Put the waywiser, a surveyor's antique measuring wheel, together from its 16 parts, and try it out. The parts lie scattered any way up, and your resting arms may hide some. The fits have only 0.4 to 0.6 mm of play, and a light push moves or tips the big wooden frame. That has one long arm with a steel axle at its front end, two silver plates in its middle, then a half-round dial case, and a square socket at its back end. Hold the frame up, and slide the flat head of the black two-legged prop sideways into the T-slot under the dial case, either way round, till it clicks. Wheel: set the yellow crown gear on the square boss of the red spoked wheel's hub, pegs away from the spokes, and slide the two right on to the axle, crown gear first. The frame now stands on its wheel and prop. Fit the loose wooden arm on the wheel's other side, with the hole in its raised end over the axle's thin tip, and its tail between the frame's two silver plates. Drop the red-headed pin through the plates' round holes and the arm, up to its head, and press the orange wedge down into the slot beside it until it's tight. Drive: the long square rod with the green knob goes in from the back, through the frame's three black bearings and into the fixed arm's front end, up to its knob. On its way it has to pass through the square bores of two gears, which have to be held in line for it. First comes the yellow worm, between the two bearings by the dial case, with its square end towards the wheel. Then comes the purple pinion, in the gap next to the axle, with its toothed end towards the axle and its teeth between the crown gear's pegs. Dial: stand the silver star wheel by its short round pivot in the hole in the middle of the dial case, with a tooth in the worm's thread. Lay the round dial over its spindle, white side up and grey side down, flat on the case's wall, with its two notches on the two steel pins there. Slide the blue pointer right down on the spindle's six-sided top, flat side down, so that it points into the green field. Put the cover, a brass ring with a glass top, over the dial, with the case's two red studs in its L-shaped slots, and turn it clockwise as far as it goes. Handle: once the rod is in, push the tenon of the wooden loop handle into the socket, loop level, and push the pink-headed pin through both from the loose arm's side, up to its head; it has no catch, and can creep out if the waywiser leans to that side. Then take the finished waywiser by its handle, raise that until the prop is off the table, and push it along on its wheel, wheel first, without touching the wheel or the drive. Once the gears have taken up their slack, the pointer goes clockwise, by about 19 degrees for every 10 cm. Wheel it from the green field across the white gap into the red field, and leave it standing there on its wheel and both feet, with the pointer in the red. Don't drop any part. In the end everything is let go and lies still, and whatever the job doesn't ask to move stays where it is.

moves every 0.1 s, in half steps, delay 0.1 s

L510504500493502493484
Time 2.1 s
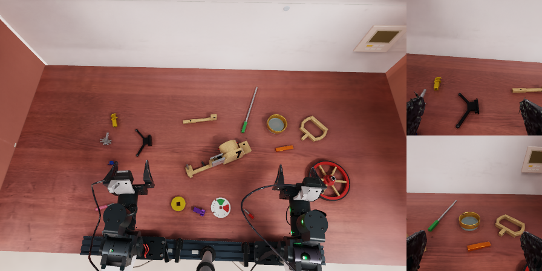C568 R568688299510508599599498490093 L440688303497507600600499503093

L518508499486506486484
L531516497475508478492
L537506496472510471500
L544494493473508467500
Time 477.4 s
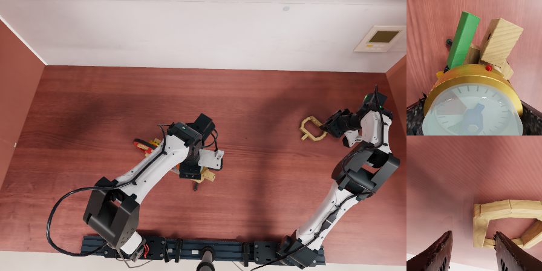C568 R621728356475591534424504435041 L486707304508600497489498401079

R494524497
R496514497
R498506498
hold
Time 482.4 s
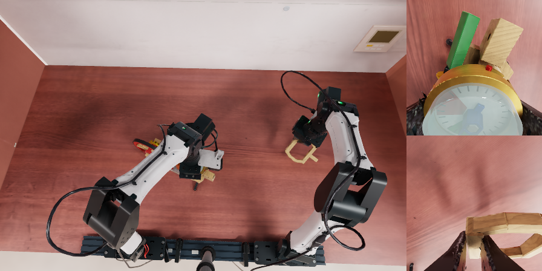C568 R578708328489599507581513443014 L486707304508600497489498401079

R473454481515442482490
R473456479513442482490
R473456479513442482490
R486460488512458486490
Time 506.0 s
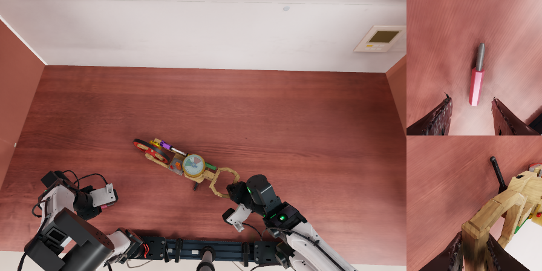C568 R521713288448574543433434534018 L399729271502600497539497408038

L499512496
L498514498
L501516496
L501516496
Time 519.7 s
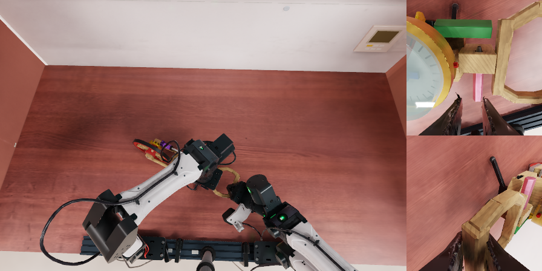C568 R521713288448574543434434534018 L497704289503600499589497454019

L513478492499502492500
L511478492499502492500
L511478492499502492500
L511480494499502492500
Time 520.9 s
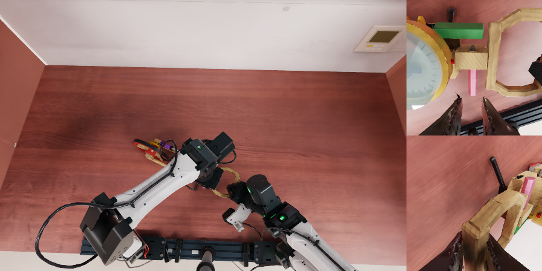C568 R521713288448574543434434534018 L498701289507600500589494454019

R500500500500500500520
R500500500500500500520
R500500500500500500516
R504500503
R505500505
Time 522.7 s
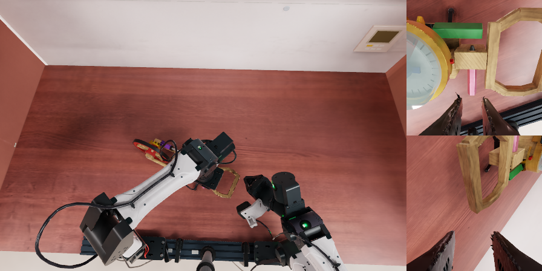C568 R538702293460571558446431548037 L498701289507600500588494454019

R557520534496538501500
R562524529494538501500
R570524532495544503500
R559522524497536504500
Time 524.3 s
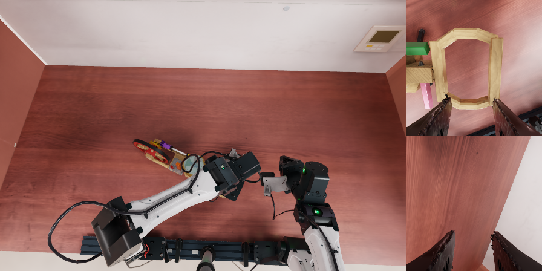C568 R566701306492566575480425563037 L515701285511598515588497452040

R509518495496506501500 L521508506509492495500
R507510497 L519512507507494495500
R504504499 L515514505505494495500
L510518502505494497500
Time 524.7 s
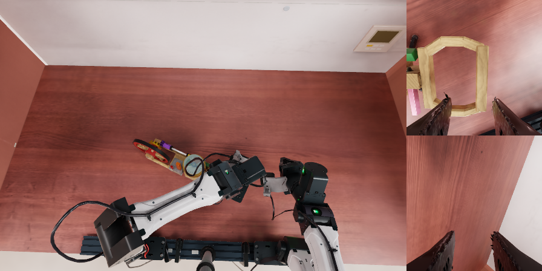C568 R566703306493567574482426565037 L519701285515597518588495453040

L506522499504496499500
L503526496
L494528497501496504500
L488528498499496506500
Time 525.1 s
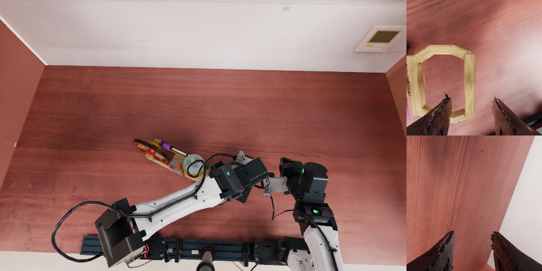C568 R567704306493567574482426565037 L522701285519596520588493453040

L486526500499496506500
L486524500501496506500
L486524500501496506500
L486524500501496506500
L488518498
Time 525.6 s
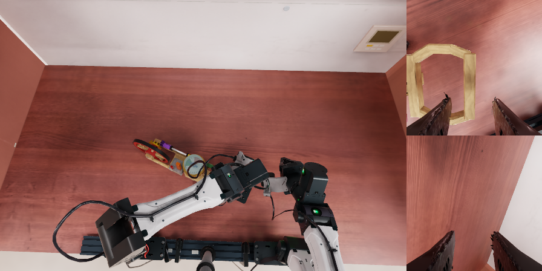C568 R567704306493567574482426565037 L521703285517596520589494454040

L494510501
L498504500
hold
hold
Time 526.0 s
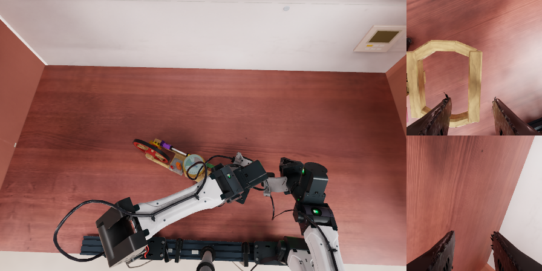C568 R567704306493567574482426565037 L521704285516596521589495455040

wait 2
L503514505500502500500
L505526507502504500500
L503528507
L497526508502502502500
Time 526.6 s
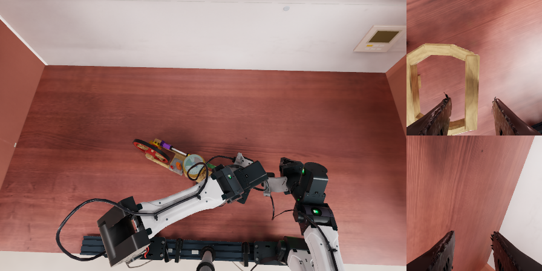C568 R567704306493567574482426565037 L522706285517596522589495455040

L498518512
L496516512
L499516508
L499516506
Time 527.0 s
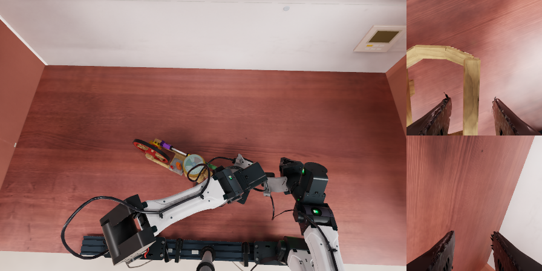C568 R567704306493567574482426565037 L522710286517596522589495455040

L501516506
L501514504500502500500
L499508504
L497504504
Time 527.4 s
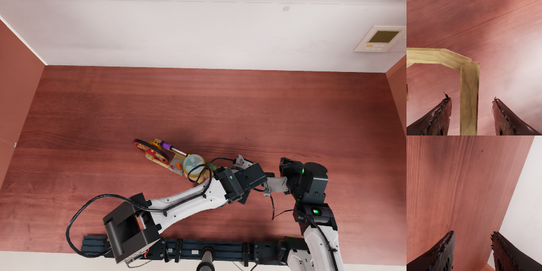C568 R567704306493567574482426565037 L523712286517596522589495455040

L497500504
hold
L497500504
L497500504
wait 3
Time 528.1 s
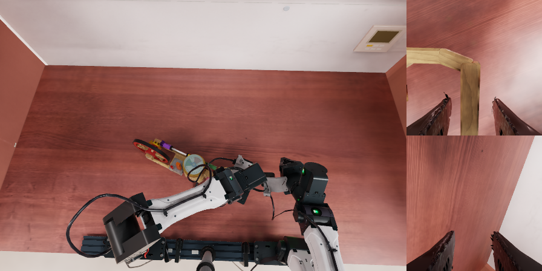C568 R567704306493567574482426565037 L523713286517596522589495454040

L500500502500500500461
L500500500500500500461
L500500500500500500485
L502500498500500500488
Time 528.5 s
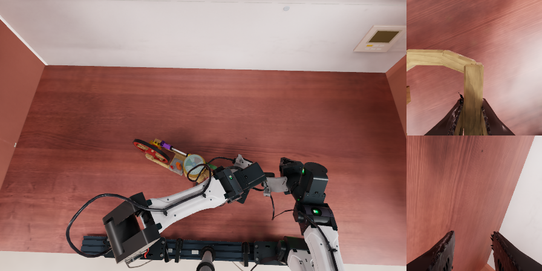C568 R567704306493567574482426565037 L522713287517596522589495454013

L502500498500500500488
L502500498500500500488
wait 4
L500488502496500497490
L497476504495500493490
L497466504492500489490
L495456507488502486490
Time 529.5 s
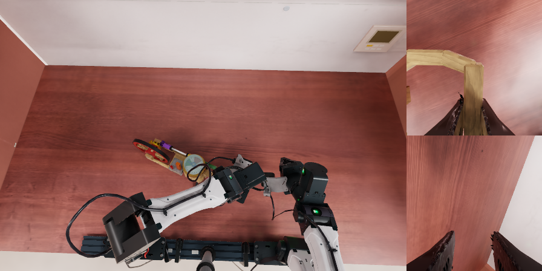C568 R567704306493567574482426565037 L522712287517596521589495454013

L474456512490502486490
L452458520496504489490
L431464525500504490490
L423468522501506492490
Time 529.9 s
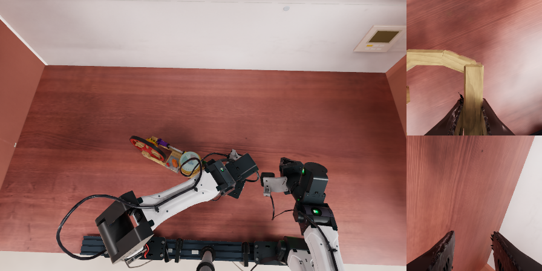C568 R567704306493567574482426565037 L515711290519597516588490454013

L425468522501508492490
L429468525504508490490
L427470524504508490490
L427470522504508490490
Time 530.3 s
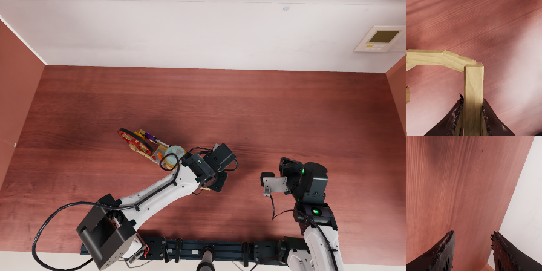C568 R567704306493567574482426565037 L502711294519597515587490451013

L429470523504508490490
L431470523504508490490
L432470521504508490490
L432470521504508490490
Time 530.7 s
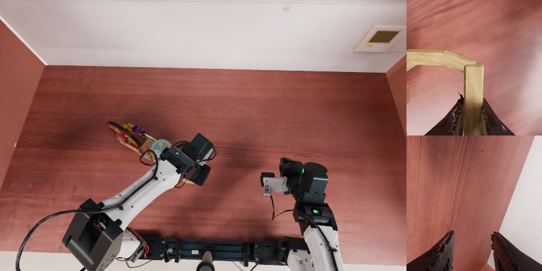C568 R567704306493567574482426565037 L489710299520597514586490449013

L432472521504508490490
L434472521504508490490
L434474521504508490490
L434472521504508490490
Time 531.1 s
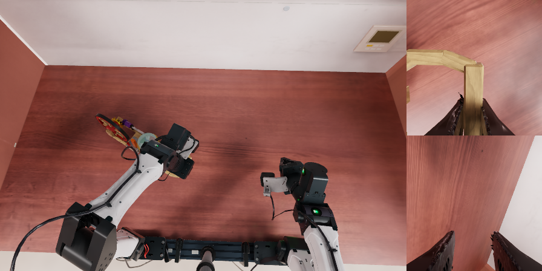C568 R567704306493567574482426565037 L476710304520597513584490447013

L436472522504508490490
L438472522506508491490
L439472526506506491490
L438472532504504490490
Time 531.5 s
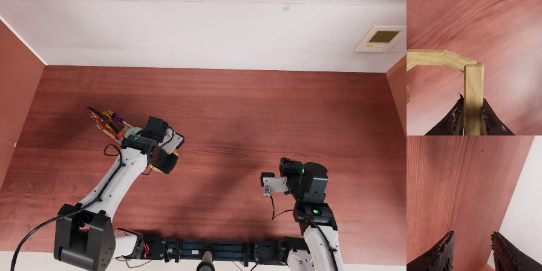C568 R567704306493567574482426565037 L463710308521597513581490443013

L437470538504502490490
L438472544504500490490
L438472542506500491490
L436472542506500491490
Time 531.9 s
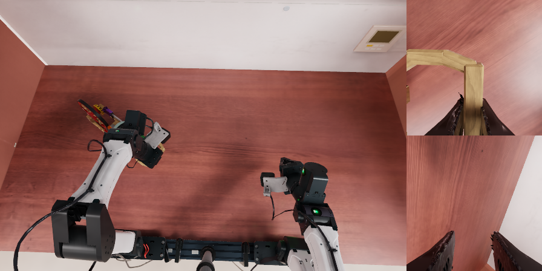C568 R567704306493567574482426565037 L453710312522597512579489440013

L436472542504500490490
L436474544503500492490
L436474544505500493490
L434474544505500493490
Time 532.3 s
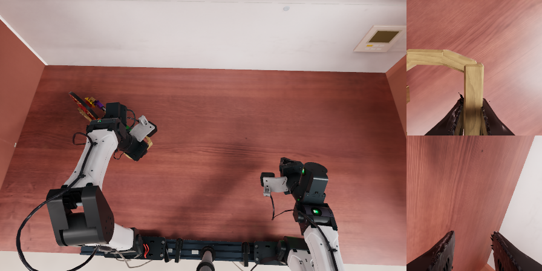C568 R567704306493567574482426565037 L439710319523597511577489437013

L434474544506500491490
L434474546506498491490
L434474546505498493490
L434474544503498492490
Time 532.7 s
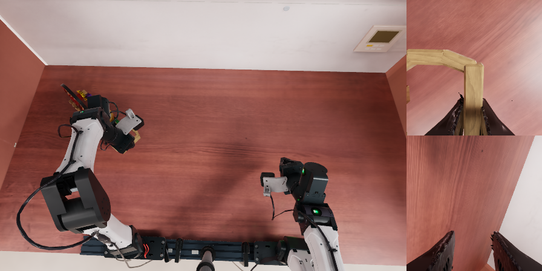C568 R567704306493567574482426565037 L428710326523597510575489434013

L434474546505498493490
L432476545505496493490
L456476531505494493490
L459476528505494493490
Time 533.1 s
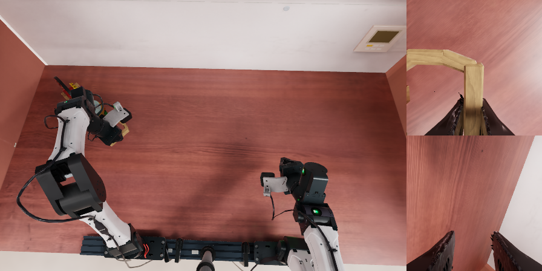C568 R567704306493567574482426565037 L417710332524597510573489432013

L461474526503494492490
L459476530503494492490
L470478523505492493490
L475478516505492493490
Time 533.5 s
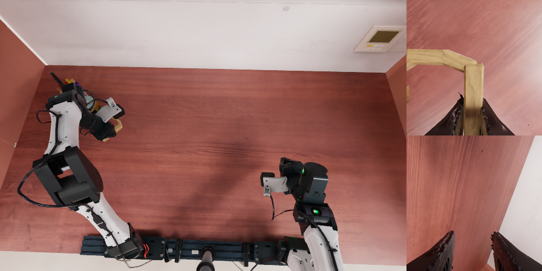C568 R567704306493567574482426565037 L411710336524597509571489431013

L479476515503492492490
L477476516503492492490
L479478517505490495490
L481478515503490494490
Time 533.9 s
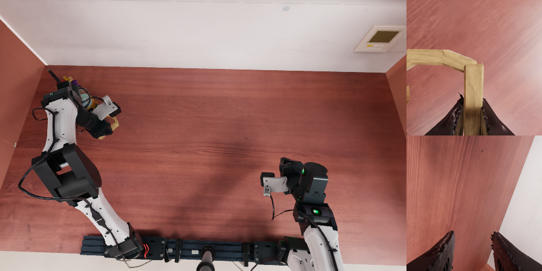C568 R567704306493567574482426565037 L408709337524597509570489430013

L482476513503490492490
L479476515503490492490
L482478511505490495490
L489478508503490494490
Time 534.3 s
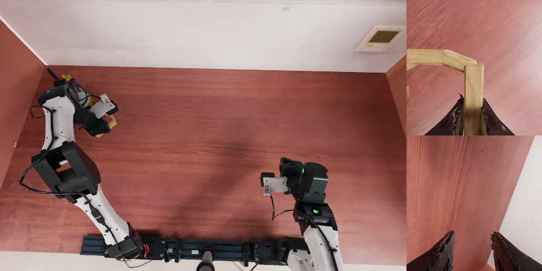C568 R567704306493567574482426565037 L406709339525597509570489429013

L493478505503490492490
L493478505503490492490
L495478503503490494490
L495478503503488494490
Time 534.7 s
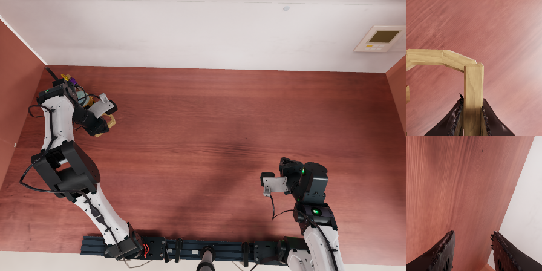C568 R567704306493567574482426565037 L405709339525596509570488429013

L495480503503490494490
L495484503503490496490
L495488503502492498490
L493492503502492502490
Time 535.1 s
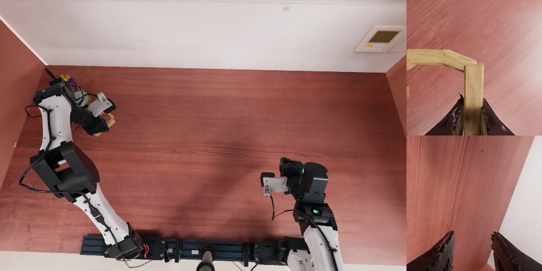C568 R567704306493567574482426565037 L406707340528595510570486430013

L492494501502494502490
L492496501499494504490
L492496501499494504490
L492496499
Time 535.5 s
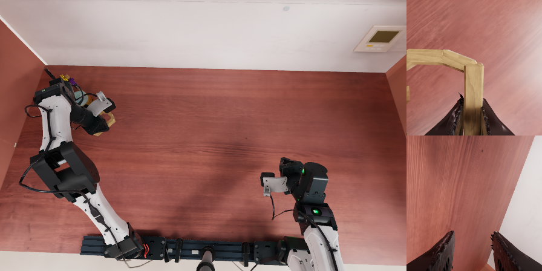C568 R567704306493567574482426565037 L406707340529595511571486431013

L492496499
L494498497
L494498499
L494498497
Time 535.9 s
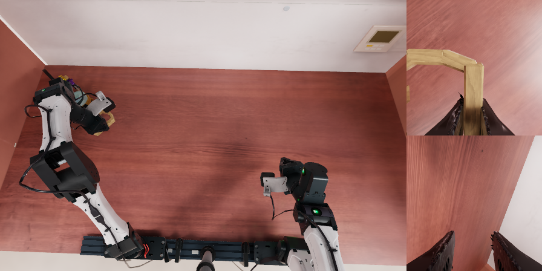C568 R567704306493567574482426565037 L406707340528595511572486433013

L496496497
L496498497
hold
hold
hold
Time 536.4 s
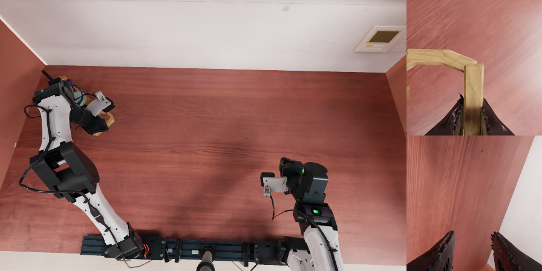C568 R567704306493567574482426565037 L405707340528595511573486433013

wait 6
L502502500504502501490
L502510500506502503490
L505516497506502503490
L505514495506502503490
L507508495
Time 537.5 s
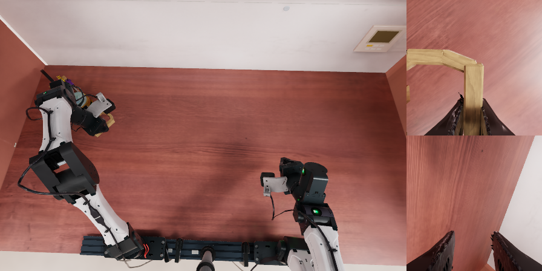C568 R567704306493567574482426565037 L405709340526596513573489433013

L507508495504502503490
L507510495506502503490
L507508495
L507508495506502503490
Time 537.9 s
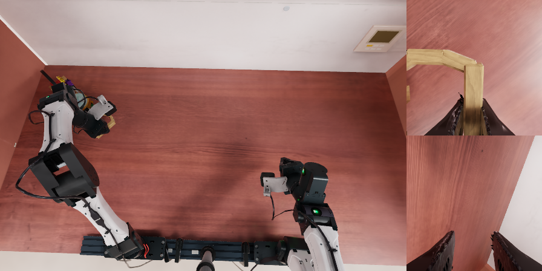C568 R567704306493567574482426565037 L405712339524596515574492433013

L505512497508504503490
L505510497506506503490
L507508497502506500490
L505508497500506500490
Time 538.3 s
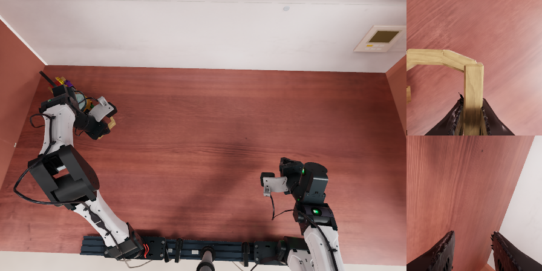C568 R567704306493567574482426565037 L405712339523596518575495434013

L507508497500506500490
L507508497500506500490
L505508497500506500490
L505506497500506500490
L505506497500506500490
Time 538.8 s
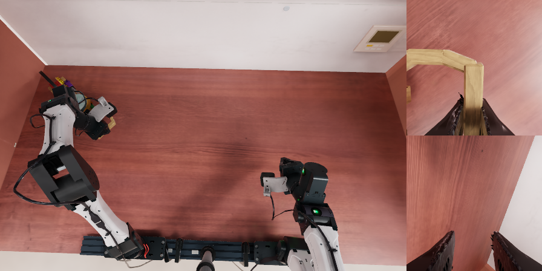C568 R567704306493567574482426565037 L405712339522596519575495434013

L505506497500506500490
L504506499
L506504499
L504504499
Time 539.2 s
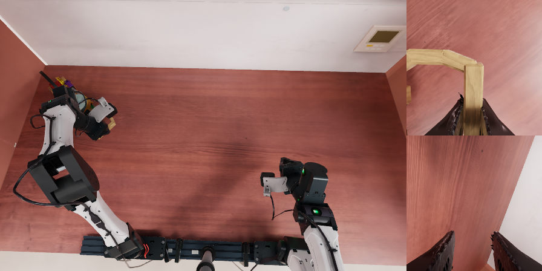C568 R567704306493567574482426565037 L405713339522596519574496433013

L504504499
L504504501
L504504501
L504504501
L504504501
L504504501
L504504501
L504504501
L504504501
L502502500
L500500500500500500490
L500500500500500500520
L500500500500500500520
L500500500500500500515
hold
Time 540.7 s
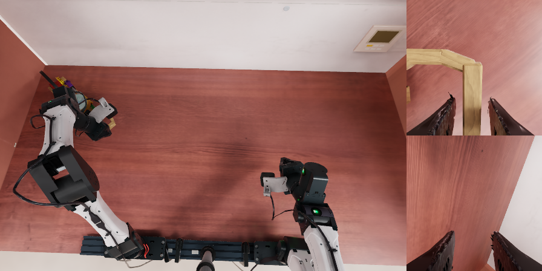C568 R567704306493567574482426565037 L405713339522596518573496432032

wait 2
L491488505502498500500
L483474505504496503500
L477452502506496501500
L474428500508496501500
L477418506511500506500
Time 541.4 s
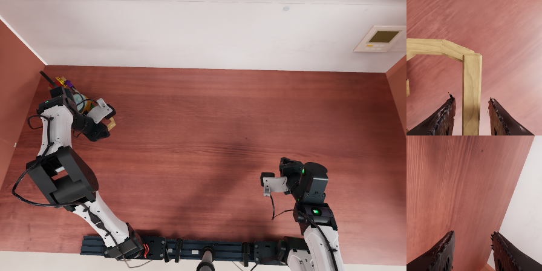C568 R567704306493567574482426565037 L403710336523596516575494434032

L486416512514504512500
L492424521523504522500
L494432525528502529500
L494438525531500534500
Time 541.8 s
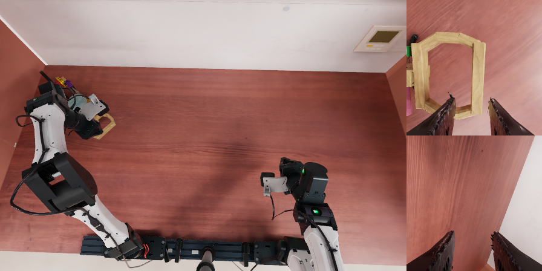C568 R567704306493567574482426565037 L399700338514596526575507434032

L499448518527500533500
L498454514525498533500
L494452511525498533500
L497466506516496523500
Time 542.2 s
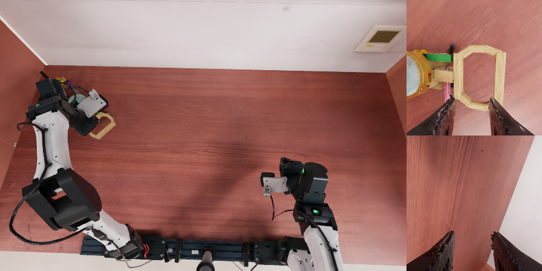C568 R567704306493567574482426565037 L398693341500592540571529435032

L500480500506498511500
L502494500
L504500503
L503500505
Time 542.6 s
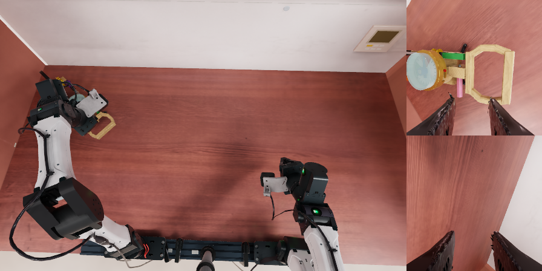C568 R567704306493567574482426565037 L398690342493589544569537437032

L504500503
L506500503
L504500503
hold
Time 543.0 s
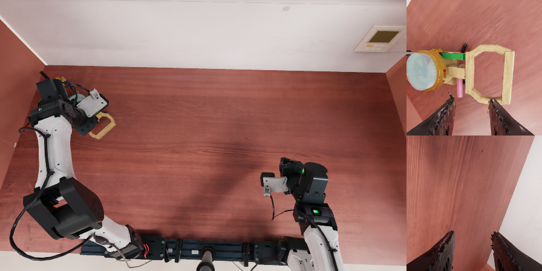C568 R567704306493567574482426565037 L398690342493589544568537437032

hold
hold
hold
hold
hold
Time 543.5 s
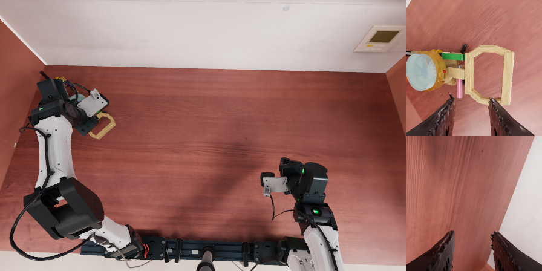C568 R567704306493567574482426565037 L398690342493589544568537437032

hold
hold
hold
hold
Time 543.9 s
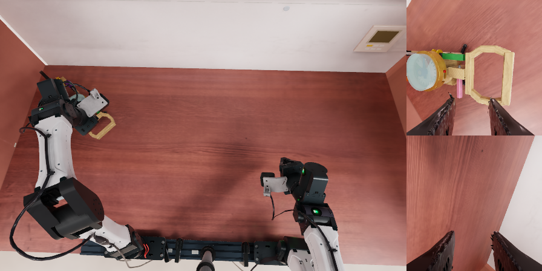C568 R567704306493567574482426565037 L398690342493589544569537437032

hold
hold
hold
hold
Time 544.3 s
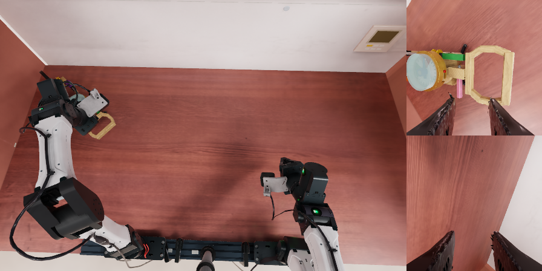C568 R567704306493567574482426565037 L398690342493589544569537437032

done
